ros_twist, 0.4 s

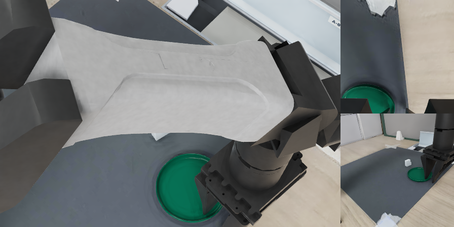R 295 -175 17, -3 2 -100, -10 -99 -1, 26. Camera 116 -268 661, 33 31 -89, 68 -73 0

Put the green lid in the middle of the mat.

twist: {linear: {x: -0.001, y: -0.001, z: -0.001}, angular: {x: 0.00, y: 0.00, z: 0.00}}
gripper: {position: 0.026}
